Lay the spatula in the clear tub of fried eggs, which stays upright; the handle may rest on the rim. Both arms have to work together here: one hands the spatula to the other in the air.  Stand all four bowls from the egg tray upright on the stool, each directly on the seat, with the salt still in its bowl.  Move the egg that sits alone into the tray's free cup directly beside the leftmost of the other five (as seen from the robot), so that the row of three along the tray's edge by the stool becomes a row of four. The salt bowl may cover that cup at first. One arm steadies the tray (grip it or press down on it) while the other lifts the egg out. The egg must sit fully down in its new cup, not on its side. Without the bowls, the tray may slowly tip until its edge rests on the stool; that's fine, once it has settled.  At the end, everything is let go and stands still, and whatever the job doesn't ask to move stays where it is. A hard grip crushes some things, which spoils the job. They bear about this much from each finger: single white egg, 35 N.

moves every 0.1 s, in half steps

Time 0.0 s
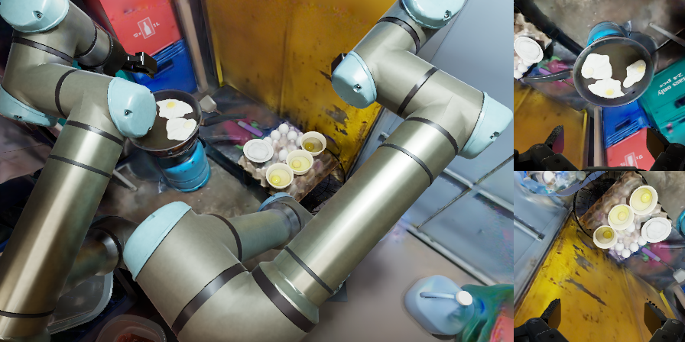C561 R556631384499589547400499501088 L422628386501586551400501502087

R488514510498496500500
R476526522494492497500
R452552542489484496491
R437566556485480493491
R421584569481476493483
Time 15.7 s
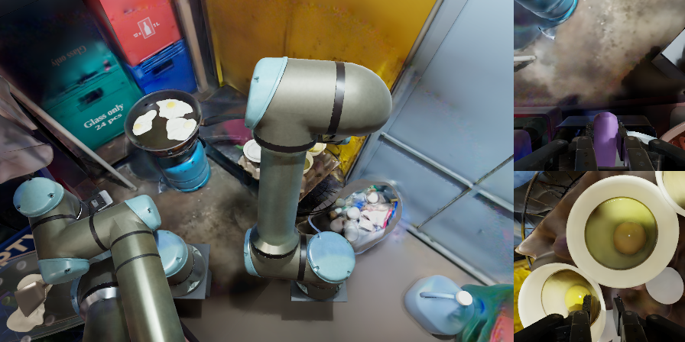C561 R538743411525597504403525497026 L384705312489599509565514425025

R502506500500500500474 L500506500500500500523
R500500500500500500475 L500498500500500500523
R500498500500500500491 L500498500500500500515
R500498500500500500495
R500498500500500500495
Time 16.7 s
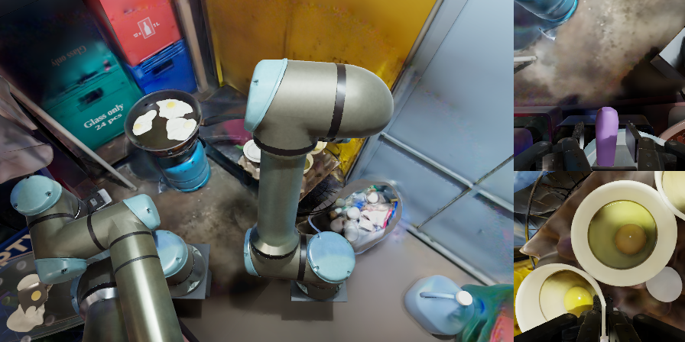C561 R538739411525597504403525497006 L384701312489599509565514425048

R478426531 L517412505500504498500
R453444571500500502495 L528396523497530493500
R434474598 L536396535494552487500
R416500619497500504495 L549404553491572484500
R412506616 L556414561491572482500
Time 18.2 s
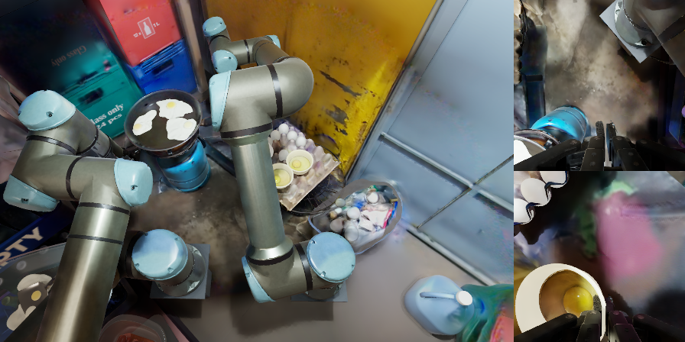C561 R475733471521598501402521497006 L413676341508599511429514431003

R383530585 L541532530508576503494
R383532585498500502495 L536530525507574505500
R395548579 L533530520507574505500
R402558574497500504495 L533532520507574505500
R437586546 L533534522507576505500
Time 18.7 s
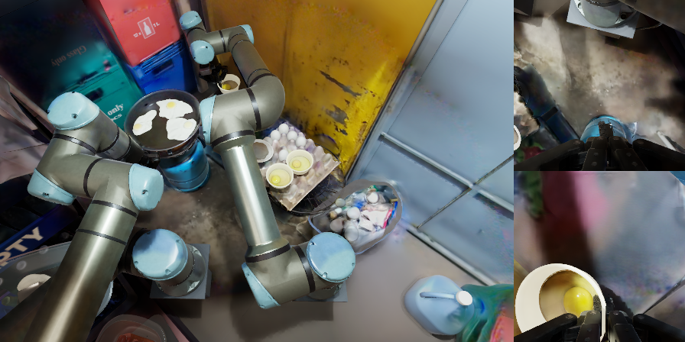C561 R451742490519598500402519497006 L421682347511599512402513482000

R465596524 L535534522507574505500
R491590503 L535536520507574505500
R493568503 L535538518507572505500
R498544500 L530534515505562505500
R498534498 L526530513506550503500
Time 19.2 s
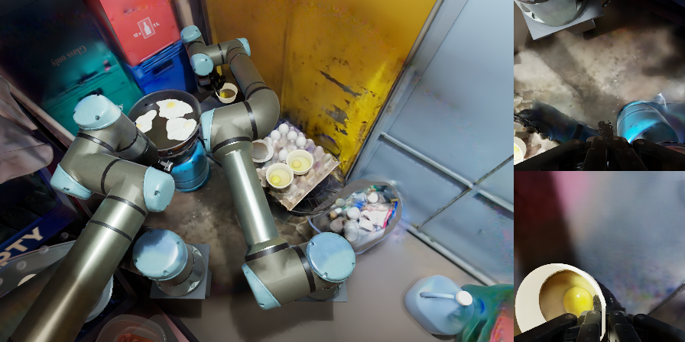C561 R448757491519598499402519496006 L429689351513598511407508536000

R498518498 L517520507502532502500
R498512498 L509514504502520500500
R498506498 L504506501500508502500
R498506498
R498506498
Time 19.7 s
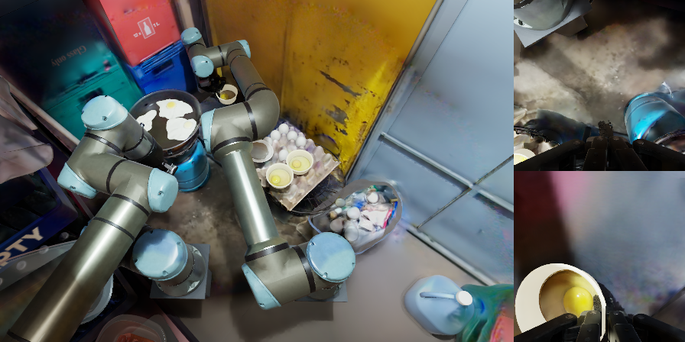C561 R448758491519598499402519496006 L431692352514598511412507547000

hold
hold
R500504498
hold
hold
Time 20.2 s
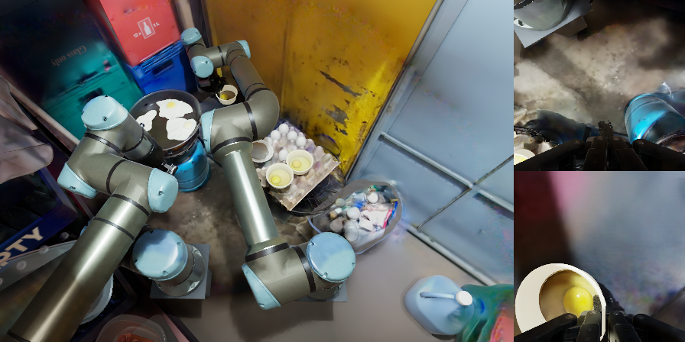C561 R448759491519598499402519496006 L430692352513599511412507547000

hold
hold
R500500500500500500519
R500498500500500500519
R498480500500500500519
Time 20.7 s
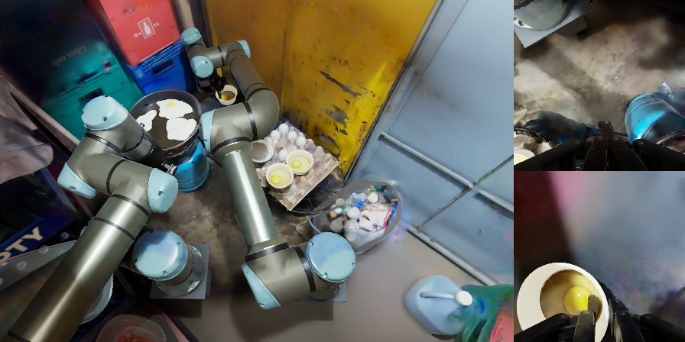C561 R448759491519598499402519496021 L430692352513599511412507547000

R496462499500500500507
R512434488
R529416477501500504500
R568428447499500506500
R594448429500500510500
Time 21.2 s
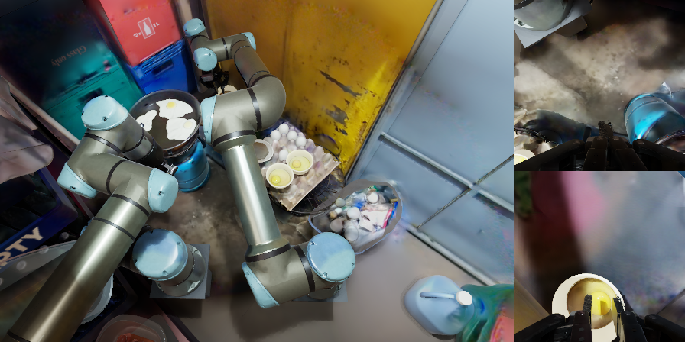C561 R455747485516599498401516496024 L430692352513599511412507547000

R613464414500500510500
R612464416500500510500
R610464418500500510500
R611466414500500510500
R607464411500500510500
